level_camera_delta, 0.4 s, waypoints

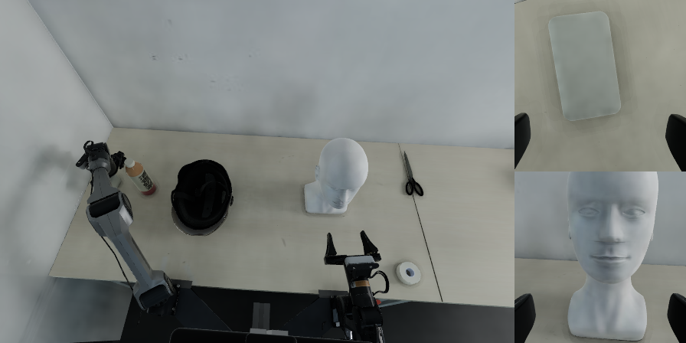R 289 804 255, -6 5 100, 100 1 6, 98. L -568 931 539, -25 96 15, 40 -3 92, 98. Camera 1012, 1 86 52, 100 -2 0

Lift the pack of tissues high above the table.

L483526499500492499500
